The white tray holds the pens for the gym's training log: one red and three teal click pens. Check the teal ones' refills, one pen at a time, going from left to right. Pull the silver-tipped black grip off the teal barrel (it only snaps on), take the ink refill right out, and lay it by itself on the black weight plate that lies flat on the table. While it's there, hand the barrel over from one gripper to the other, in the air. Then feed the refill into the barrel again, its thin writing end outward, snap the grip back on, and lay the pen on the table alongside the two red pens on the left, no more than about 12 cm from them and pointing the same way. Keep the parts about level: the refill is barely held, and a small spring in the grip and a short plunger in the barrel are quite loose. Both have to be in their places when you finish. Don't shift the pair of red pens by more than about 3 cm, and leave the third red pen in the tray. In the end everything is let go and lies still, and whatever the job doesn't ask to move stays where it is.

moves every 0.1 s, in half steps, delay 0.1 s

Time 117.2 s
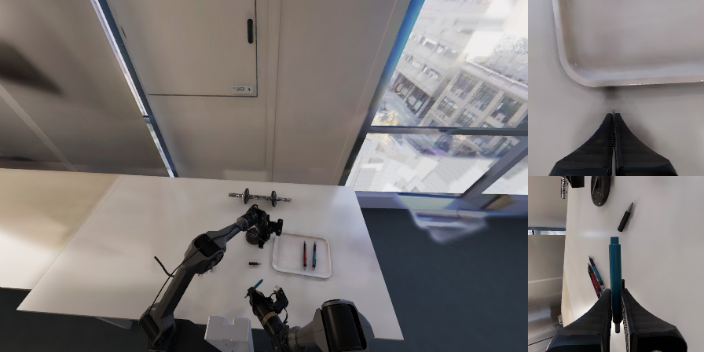C545 R490717311453548574534587465009 L507734374521597509479513403001

L504498500
L504498500502500500520
L502500500502500500520
L502500498500500502513
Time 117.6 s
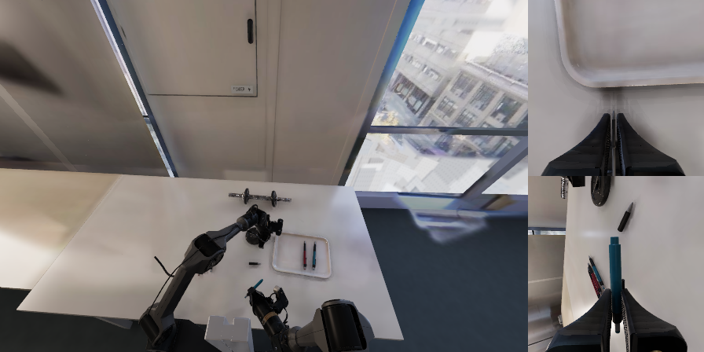C545 R490717311453548574534587465009 L508734375522597509480514403018

hold
hold
hold
hold
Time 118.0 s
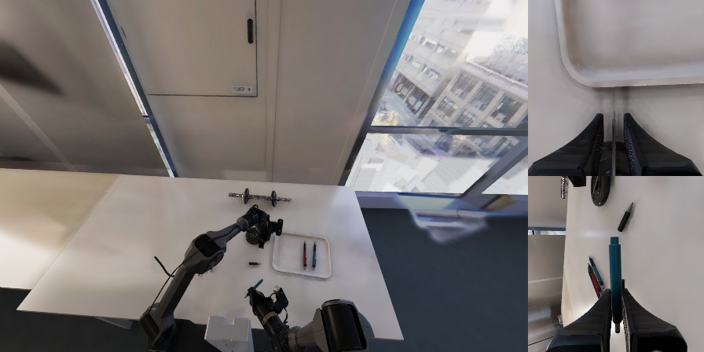C545 R490717311453548574534587465009 L508734375521597510480514403020

hold
hold
hold
hold
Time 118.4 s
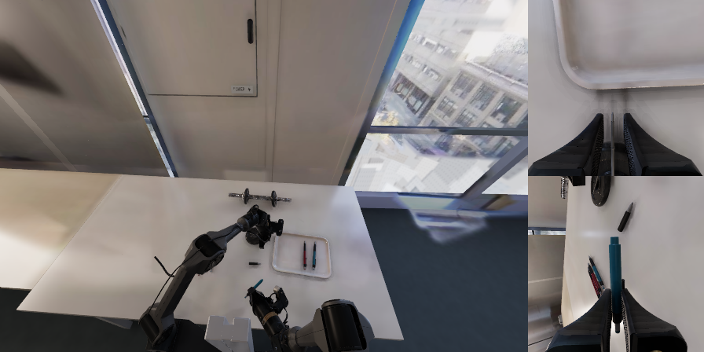C545 R490717311453548574534587465009 L508734374521597509479514403020

L500494502
L500488502
L500476502
L500468500
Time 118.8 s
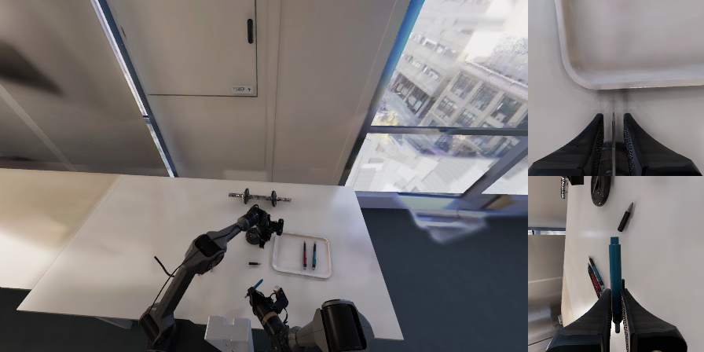C545 R490717311453548574534587465009 L508733375521597509479513403020

L491464479492486495508
L483462457483474491508
L478462435477464489500
L477466423473460488500
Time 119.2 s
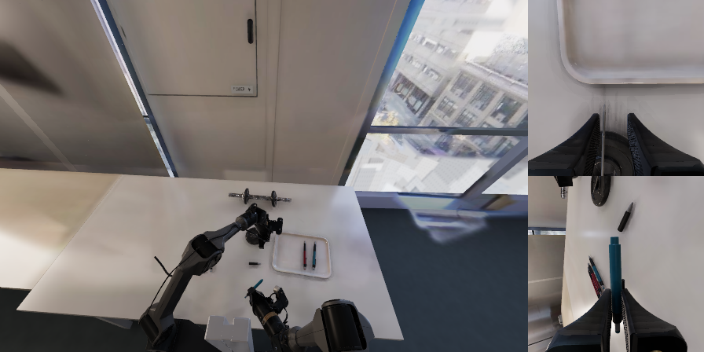C545 R490717311453548574534587465009 L506728369521598505489507401027

L485476445481470489500
L489476447481470489500
L488472439481468487500
L491476448485472489500
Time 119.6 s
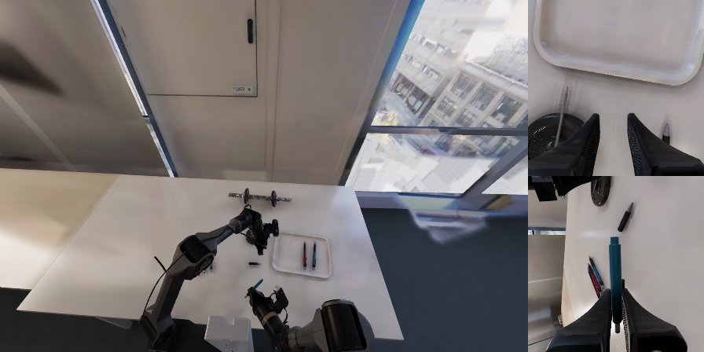C545 R490717311453548574534587465009 L503725359523597498505496400027

L492472444483470487500
L492470436481468487500
L495474446483474489500
L492472442483472489500
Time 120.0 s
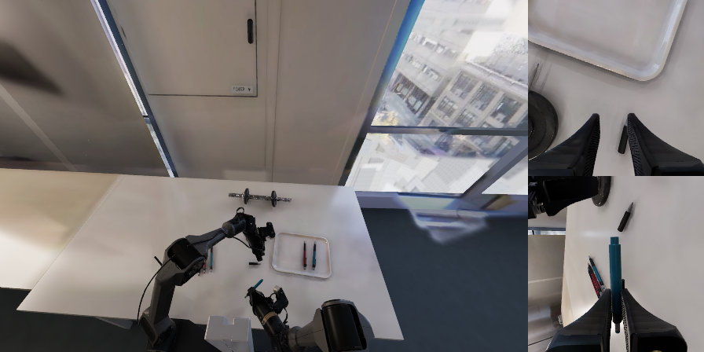C545 R490717311453548574534587465009 L500720348529595491522484404027

L490470435481468489500
L492474442483472489500
L490474439483472489500
L488472433481468489500
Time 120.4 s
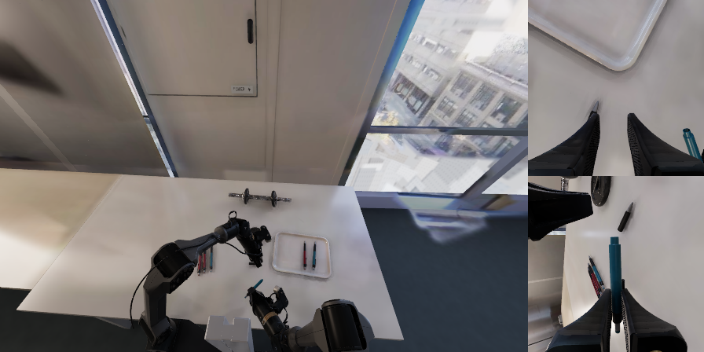C545 R490717311453548574534587465009 L497716338533593487535475410027

L490474440483472489500
L490474439483470489500
L490476440483470489500
L488478445483472491500
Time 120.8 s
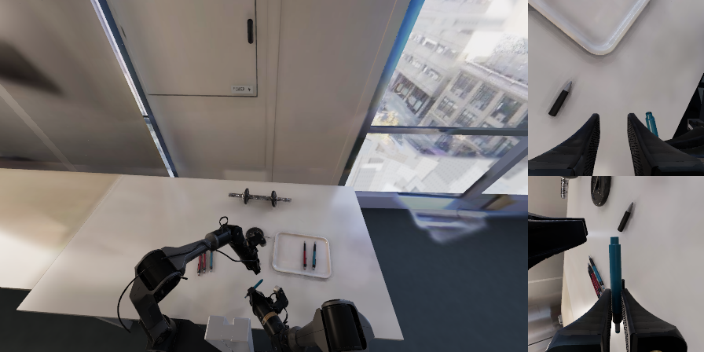C545 R490717311453548574534587465009 L495712328539591483548465420027

L491482452485472491500
L495486460487474491500
L498490466487478491500
L498490474490480493500
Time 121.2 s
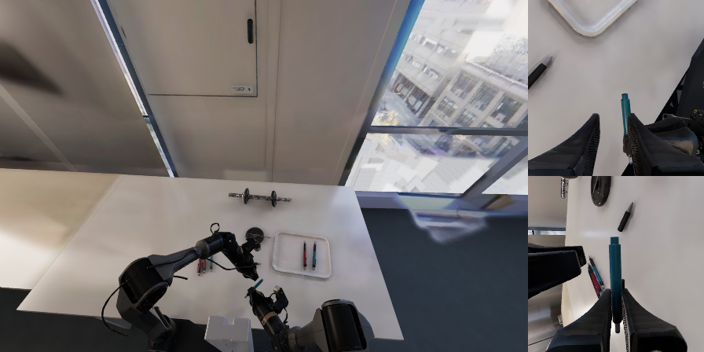C545 R490717311453548574534587465009 L493710321543588482556458429027

L499492478492484495500
L503498488496488494500
L508506494500494496500
L512510495
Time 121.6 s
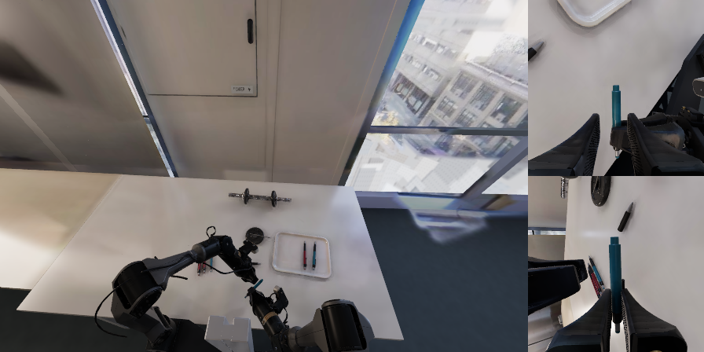C545 R490717311453548574534587465009 L493710318546587481560454435027

L512512497
L508512498
L504510500
L502508500
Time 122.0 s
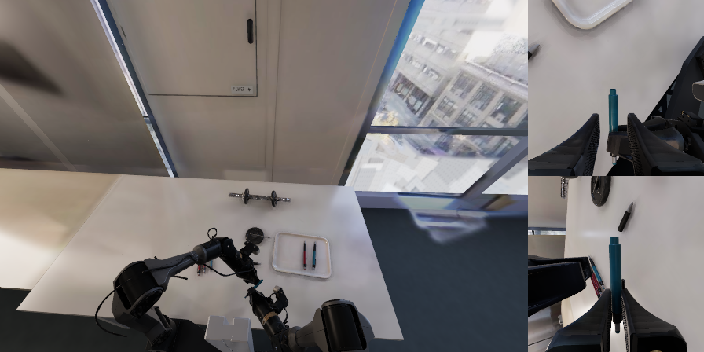C545 R490717311453548574534587465009 L494711317547587482560454435027

L502506500
L500506500
L500506500
L500504500
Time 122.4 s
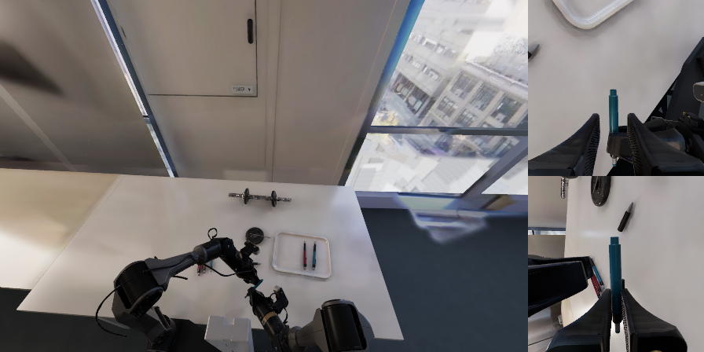C545 R490717311453548574534587465009 L494711317547586482560454435027

hold
hold
hold
L506510498498498500500
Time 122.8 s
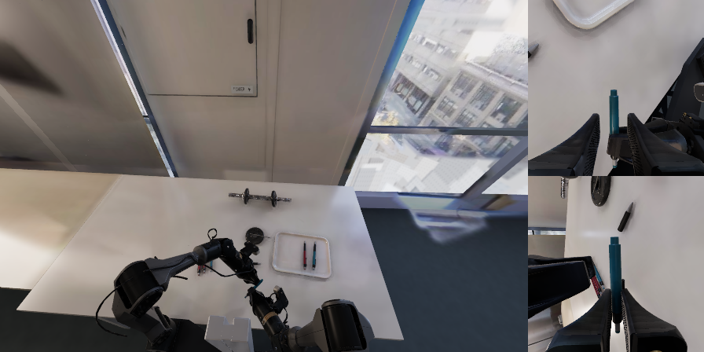C545 R490717311453548574534587465009 L494711317547586482560453435027

L510516495
L510514495
L508514496
L508514498
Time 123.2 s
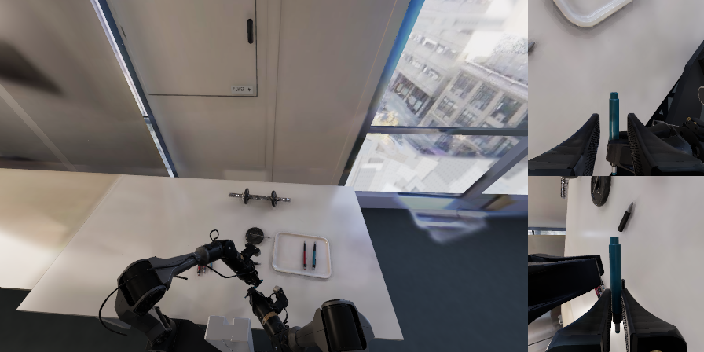C545 R490717311453548574534587465009 L496714317547586482561453436027

L510514497
L508510498
L506510498
L506510498
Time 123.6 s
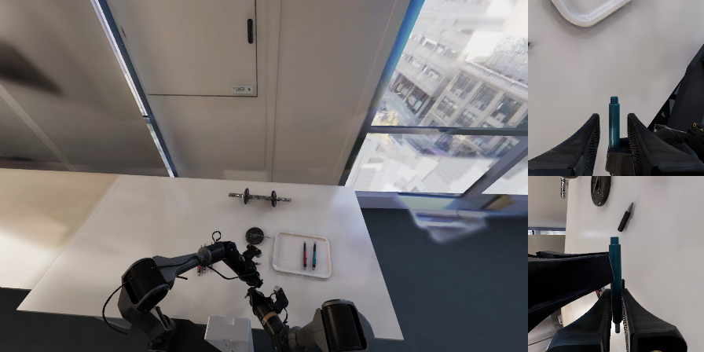C545 R490717311453548574534587465009 L497716316547586482561453436027

L506510498
L506508498
L504504498500500500485
L502502498500500500485
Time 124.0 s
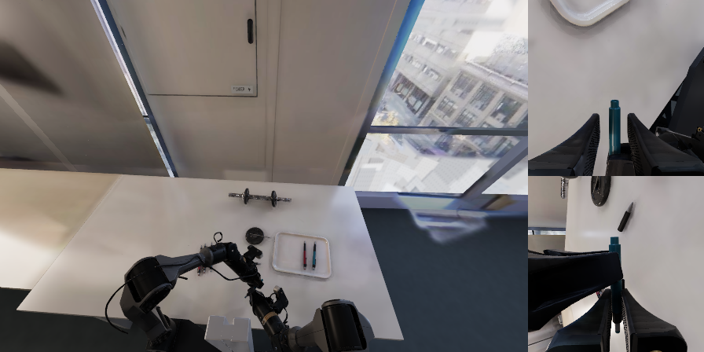C545 R490717311453548574534587465009 L498717316547586482561453436021

L502500498500500500492
hold
hold
hold
L500500500500500500487
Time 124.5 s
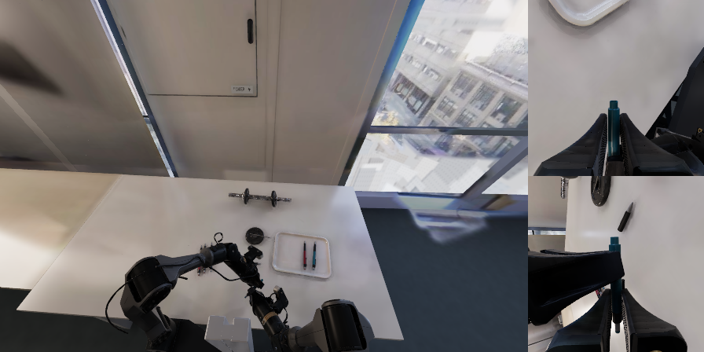C545 R490717311453548574534587465009 L498717316547586482561453436013

L500500500500500500487
L500500500500500500491
L500500500500500500492
L500500500500500500492
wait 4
R500500500500500500518
R500500500500500500518
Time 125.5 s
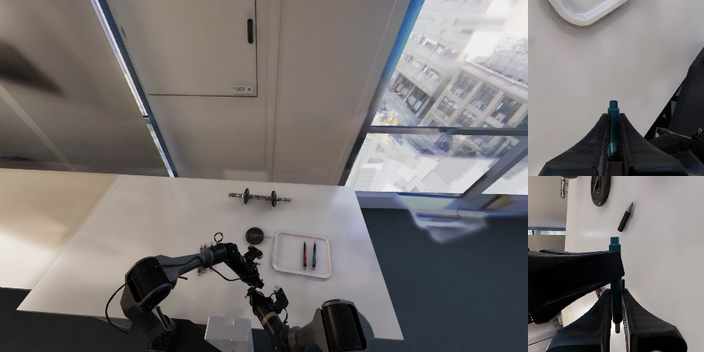C545 R490717311453548574534587465013 L498717316547586482561453436009

R500500500500500500513
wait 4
R504496494
R507494490
R513486479
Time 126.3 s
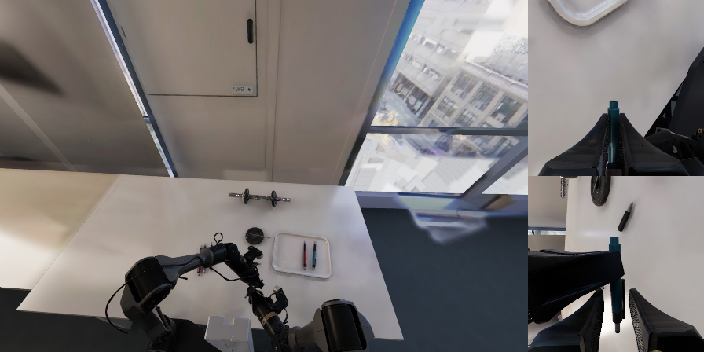C545 R490717311453548574534587465025 L498717316547586482561453436009

R520480473
R527478482503488490500 L488502507506510506492
R530478496507478480500 L479506511511518509492
R529482510506468470500 L467508518517526513492
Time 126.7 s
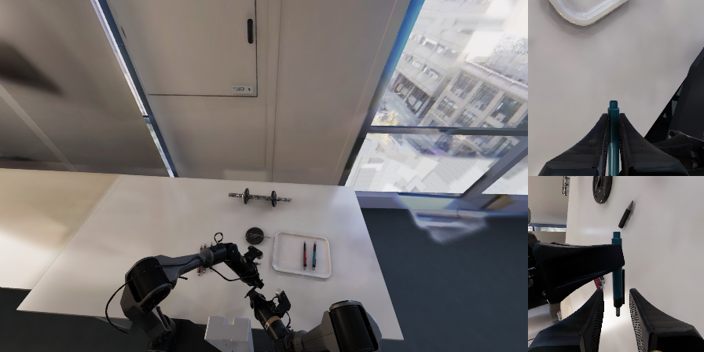C545 R492714308451548573537587467025 L497718316546587482561454435009

R523486517506464466500 L459508525521532515492
R519486523508460465500 L454508527521536517492
R518488525508458465500 L452508529523536517492
R516488529508458465500 L450508529525536516492
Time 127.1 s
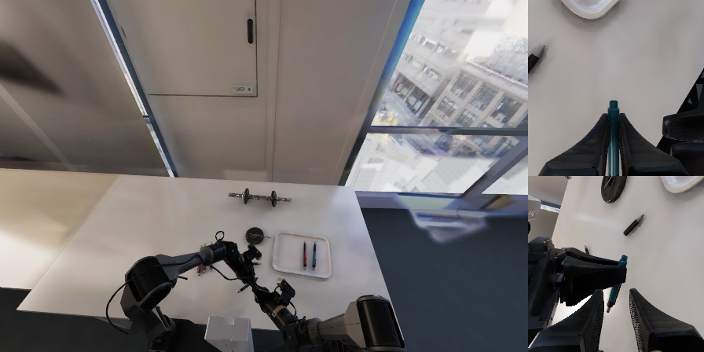C545 R497711313447556564558579479025 L490720320536592485551468420009

R514488529508458465500 L450508531527536516492
R512488531508456467500 L450506531527534514492
R506482536508456469500 L450506531529534512492
R503480540508456471500 L452504529531534510492
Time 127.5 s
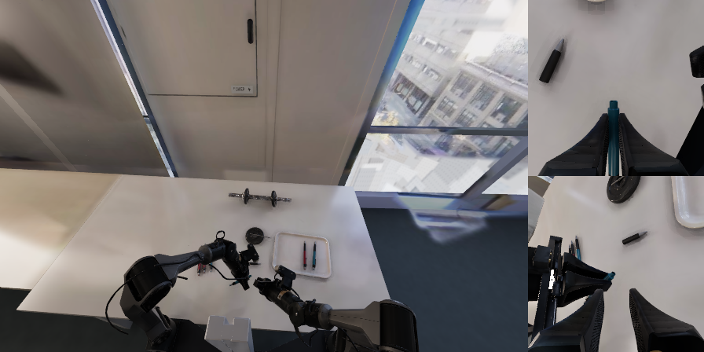C545 R500710319446565554575566495025 L483722323526596491536482409009

R501482542508456471500 L456504533533534510492
R501484546508456471500 L460502535535534508492
R503490550508454471500 L464502534535534508492
R503498552508454473500 L468502532536534506492
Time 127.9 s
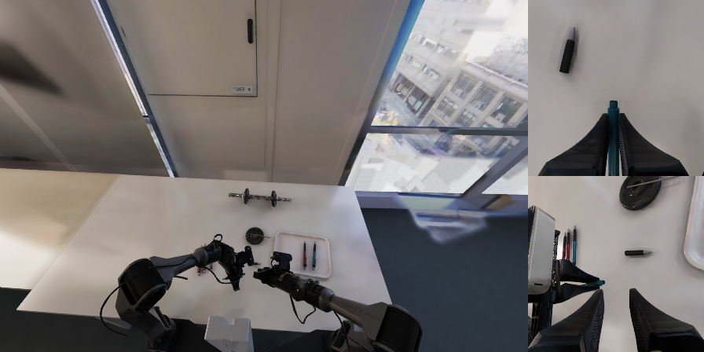C545 R501708326445571545582555513025 L477724327521598501521496402009

R501500554508454475500 L470502532536534504492
R500502556507454478500 L474500532538532502492
R500502558507454478500 L476498532538532502492
R502506560509452477500 L478496531538532500492
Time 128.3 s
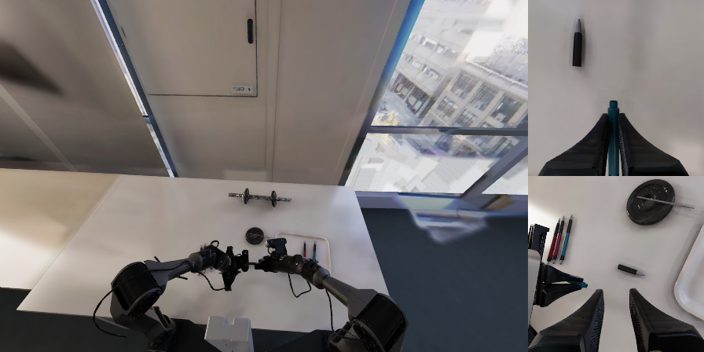C545 R501709338446577534583541538025 L471726331521596516502516401009

R504506560509452477500 L480494531538532498492
R506508560509452477500 L484492529540530495492
R508508562507454478500 L488488527540528493492
R510510561507454480500 L491486523542524491492
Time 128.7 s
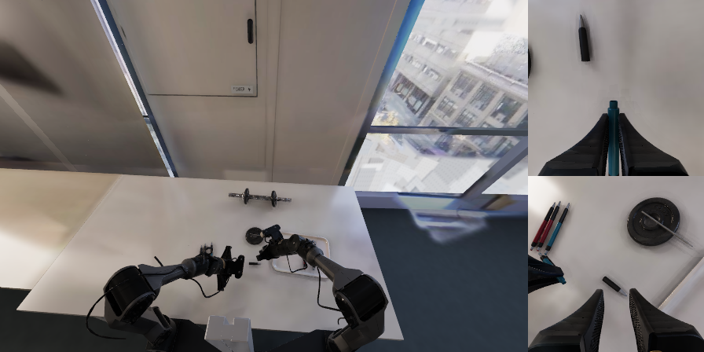C545 R502710348448582525576531558025 L468727334525593528486533407009

R510510561507454480500 L493484520542522491492
R510512560507454480500 L497482518543518489492
R510512560507454480500 L501480516541516487492
R510512558509454479500 L509476509541516485492
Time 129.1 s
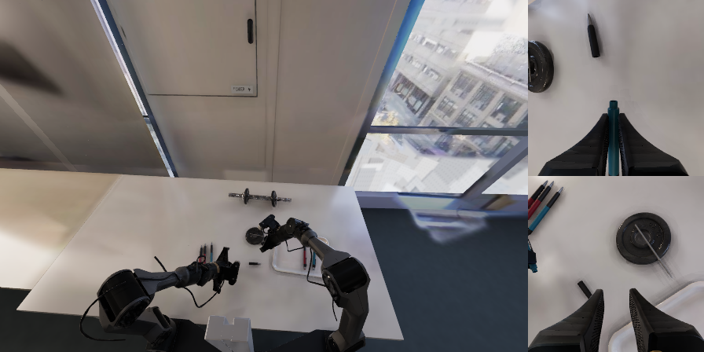C545 R504713361453587515559519578025 L466727337533582546477554419009

R512512557509454479500 L512474507543514485492
R512512555507454478500 L514472507543512485492
R511512547505458480500 L512472507541508485492
R508508530503470486500 L508480505529504488492
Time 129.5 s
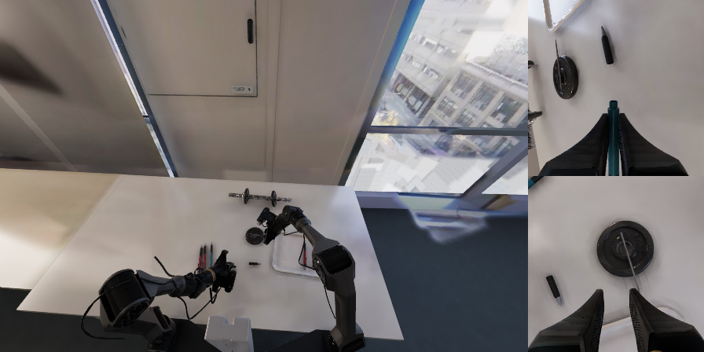C545 R505716370459591510542509590025 L467724337542570558475570433009

R507510522503472486500 L510484503525504490492
R505510520503472488500 L512486501521504491492
R505510518503472488500 L512488499522504493492
R503506510501480492500 L508490499516502493492
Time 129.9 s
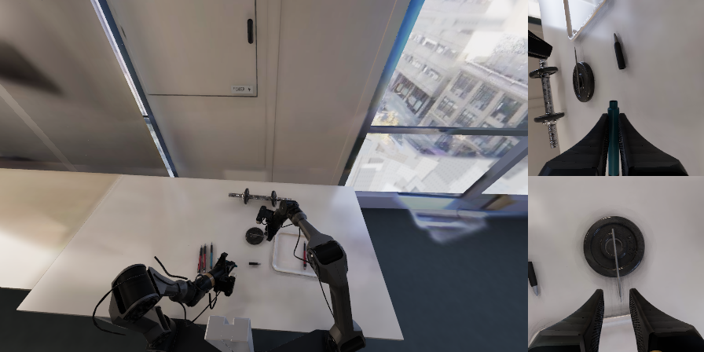C545 R507719376466594506526504597025 L469722337547558567477581446009

R502506502500488496500 L510492499510502495492
R500508498 L512494499
R498510496 L514496497
R498512498 L514496497
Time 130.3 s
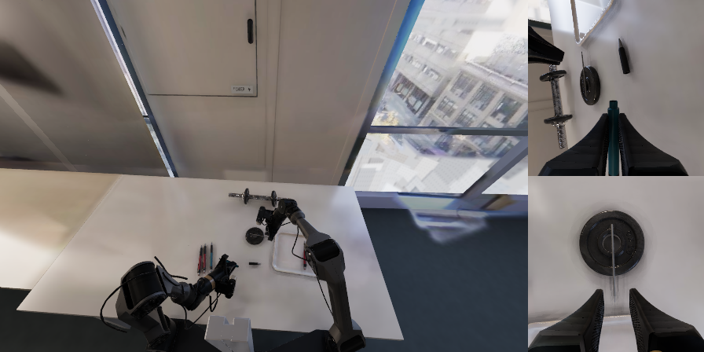C545 R507721376468595504521503598025 L471722337548555568478583448009

R498514496 L516494499
R498512496 L514494501
R498506496 L512494503
R498502496 L508494503
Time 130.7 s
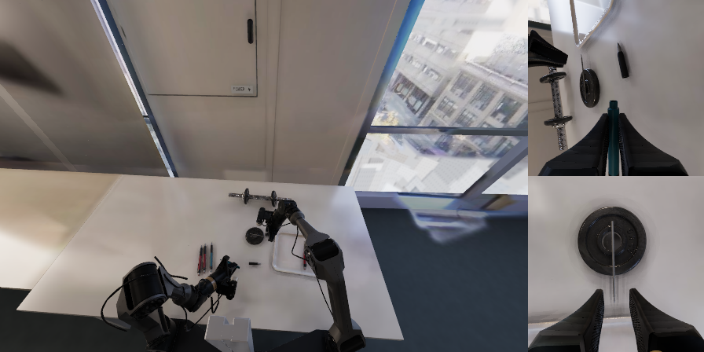C545 R507723376468595504521503598025 L472722336548555568478583449009

R496500494 L508494505
R496500496 L506494504
R496500496 L506494504
R496498496 L506496504
R496498496 L504496502
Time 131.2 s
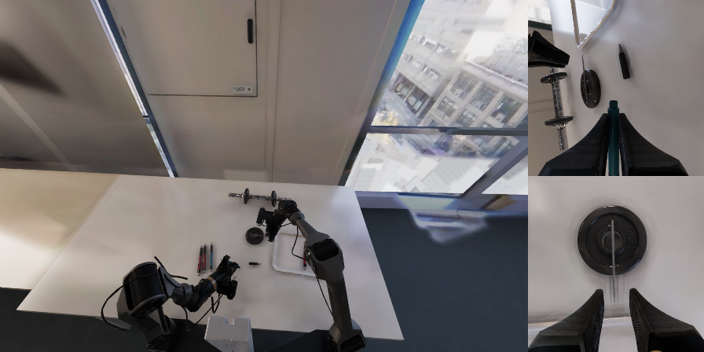C545 R507723376468595503521503598025 L472722336548555568478583449009

R498498496
hold
hold
hold
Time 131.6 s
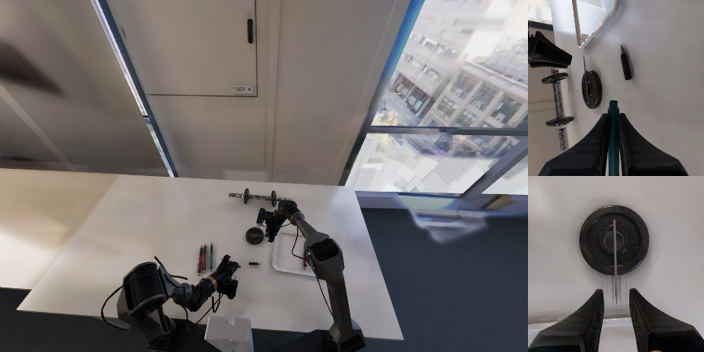C545 R507723376468595503521504598025 L473721336548554569478583449009

R498496500
hold
R494514502502502500500
R490532503
R488544503
R492552502
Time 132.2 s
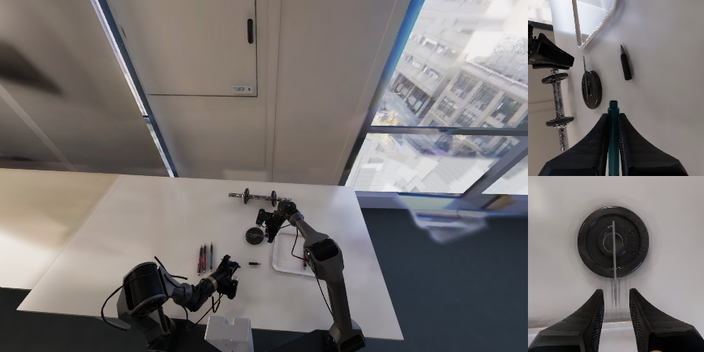C545 R506725376467594504521503598025 L473721336548554569478583449009

R496546500
R500536500
R500524500
R500518500
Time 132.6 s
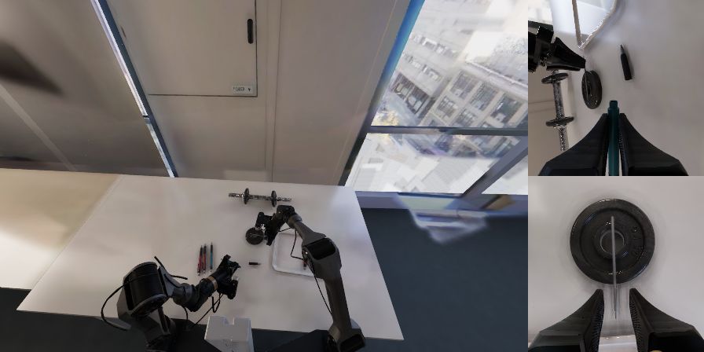C545 R506731376467594504521503598025 L473721336548554569478583449009

R500514498500500498482
R500514498500500498482
R500512498498500498492
R500510498
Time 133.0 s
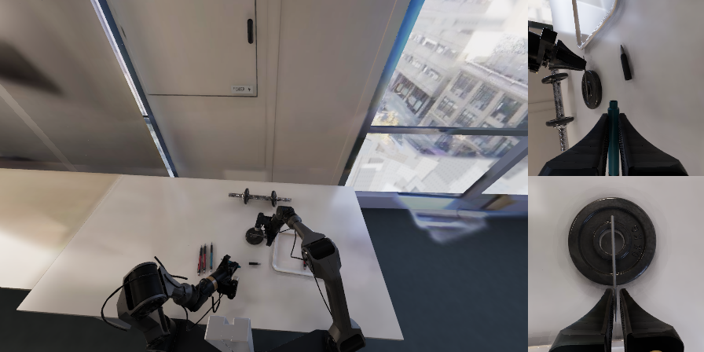C545 R505732376467594505521502598006 L473721336548554569478583449009

R502508500
R502508500
R500506500500500498494
R500502500500500500494
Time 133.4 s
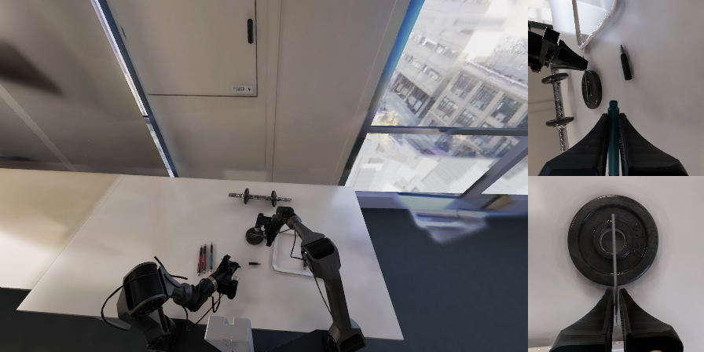C545 R506733376468595504521503598002 L473721336548554569478583449009

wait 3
R500492500
R500484500
R500468500
R500452502
R502452472496502500499
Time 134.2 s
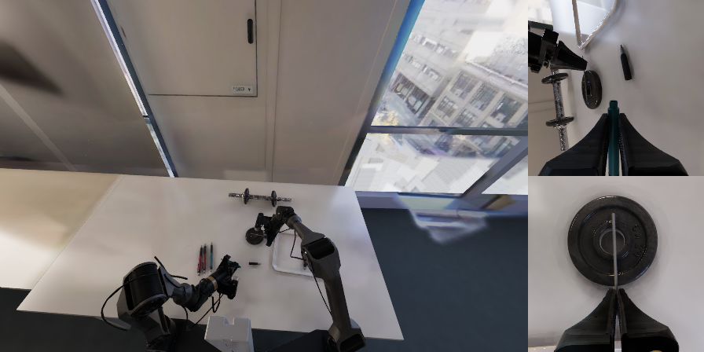C545 R505731376468595504522504598002 L473721336548554569478583449009

R504456442490504503499
R505466426486506503499
R505480414482506505499
R502484410480508507499
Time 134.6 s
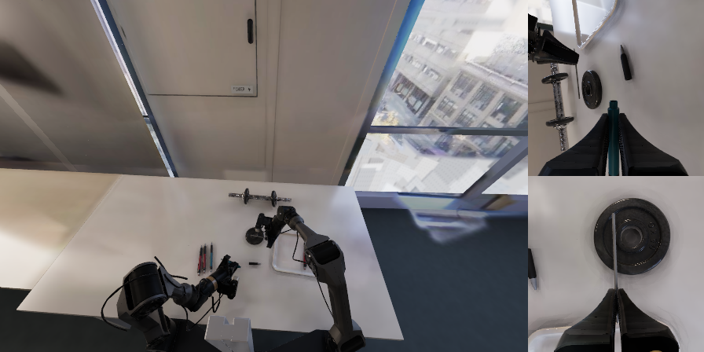C545 R507726367468595499524509597002 L473721336548554569478583449009

R500486406480508507499
R498486434488506505499
R498488434488508507499
R499488426486508507499
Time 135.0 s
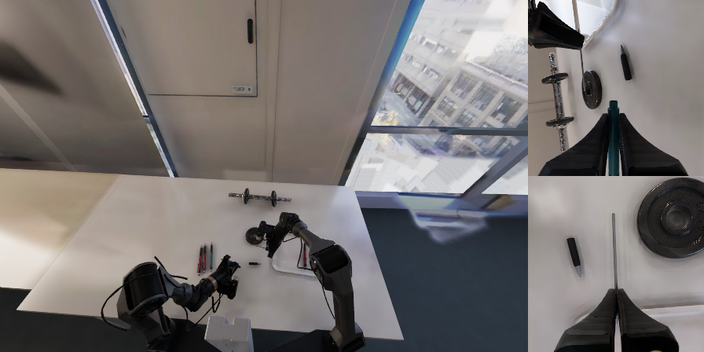C545 R507724354466594492527518595002 L473721336548554569478583449009

R501488414484510507499
R498490438488508507499
R498490438488508507499
R498492430488508507499
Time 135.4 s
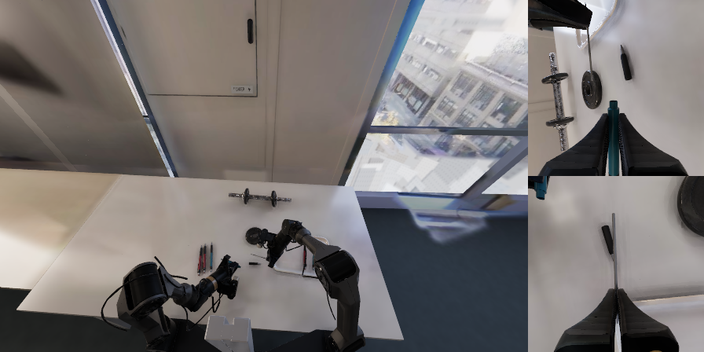C545 R508724342463592485530526592002 L473721336548554569478583449009

R499492414484510507499
R498492434488508507499
R494492440490508507499
R494492444490508507499
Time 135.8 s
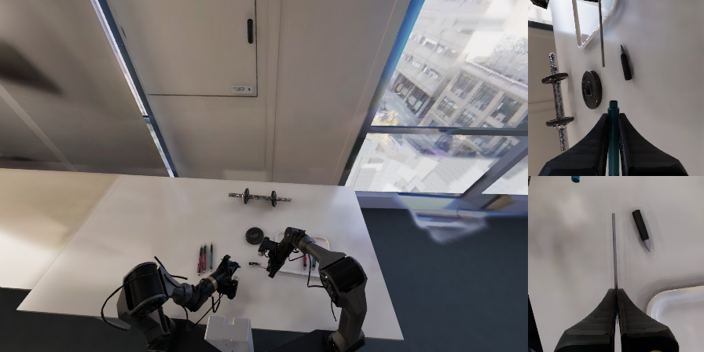C545 R508723331461590481533533588002 L473721336548554569478583449009

R492492442490508507499
R495494450490508507499
R496494466494506504499
R487494485496504504499 L504500500
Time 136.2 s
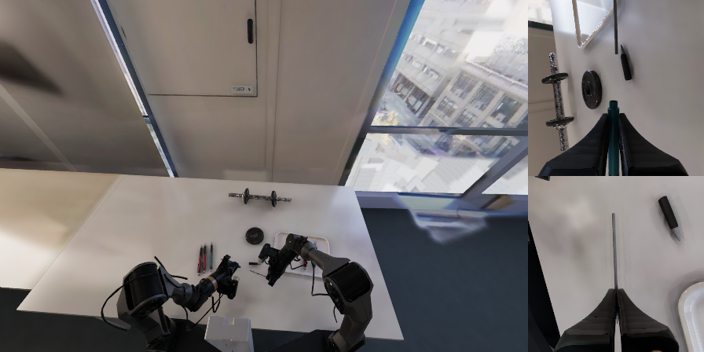C545 R507722323458588477535539585002 L473721336548554569478583449009

R480494499 L508500498
R478494503 L510500497
R482496507 L508500499
R490498505 L512500499
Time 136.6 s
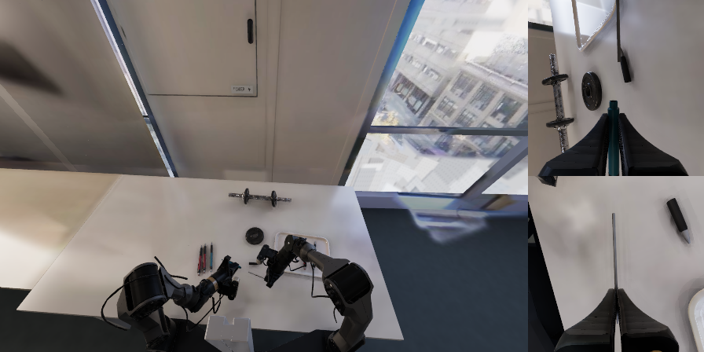C545 R505722322458588477535539585002 L474721336549554568478583449009

R494498504 L514502497
R494498504 L512502499
R494498502 L512504497
R496498502 L514506497
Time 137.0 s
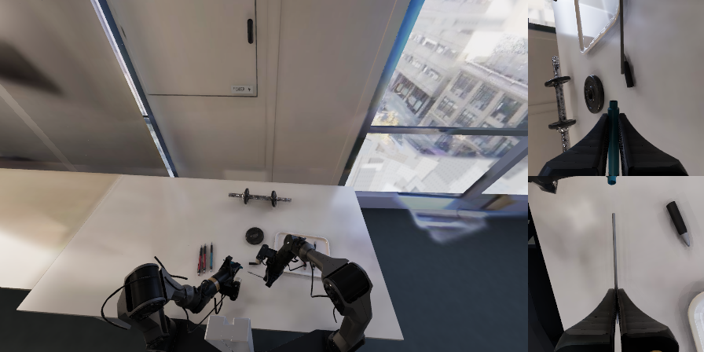C545 R505722322458588477535539585002 L476720335549553569479584450009

R496498502 L510506497
L504508498
L502510498
L502510500
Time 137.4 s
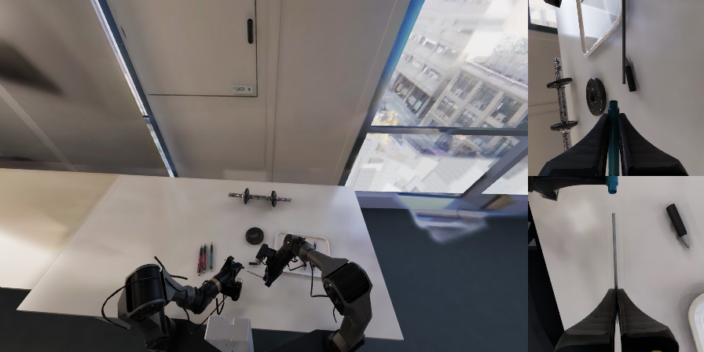C545 R504722323457587477535540585002 L477720335549553569479584451009

L500510500
L500510500
L500508500
L500506500
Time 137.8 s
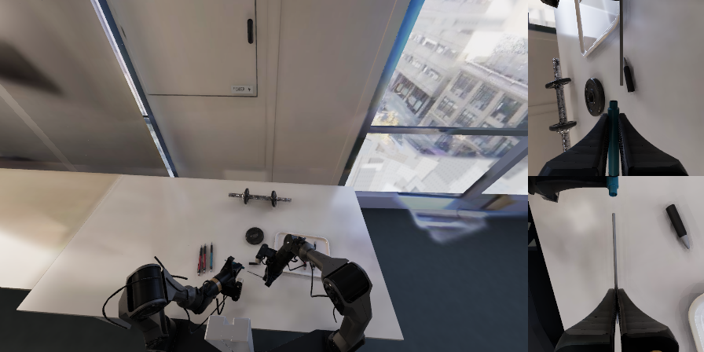C545 R504722323457587477535540585002 L477721335549554569479584450009

hold
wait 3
L504502498
L508504494
L511504491
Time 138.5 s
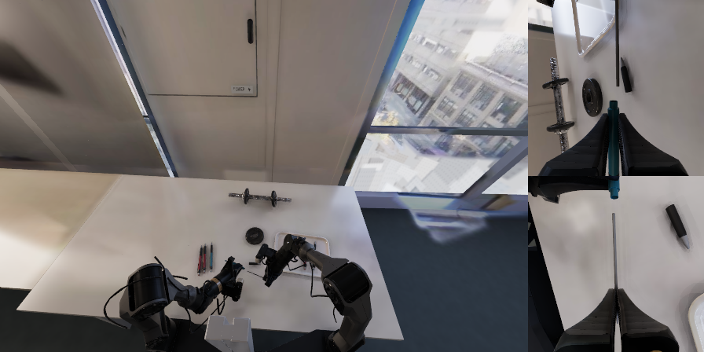C545 R504722323457587477535540585002 L477722335548554568478583449009

L513502491
L516500493
L518498495
L516494497
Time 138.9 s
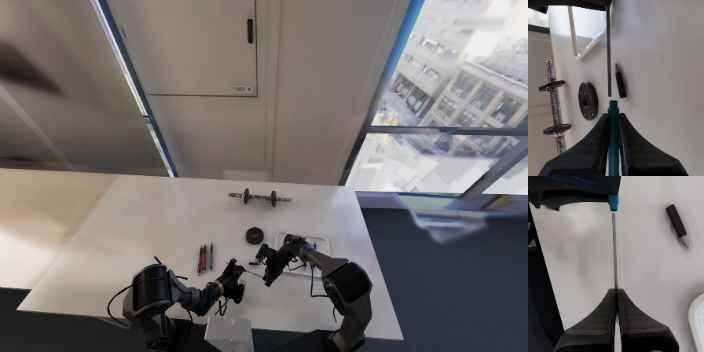C545 R504722323457587477535540585002 L479723333548556568477583448009

L516494497
L516494495
L516496495
L510496497
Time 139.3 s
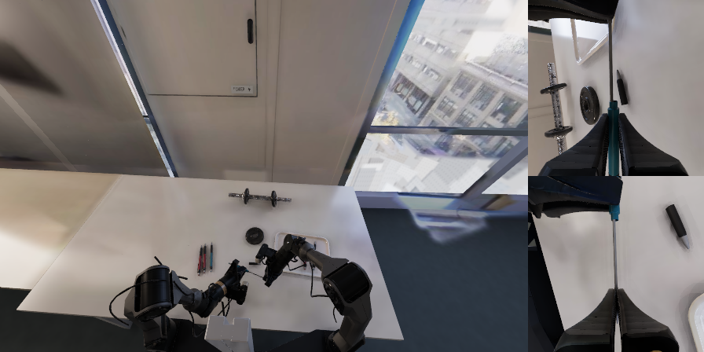C545 R504722323457587477535540585002 L482723332548555568478583449009

L506498500
L504498500
L504498498
L504498498
L504498498
L504498498
L504498500
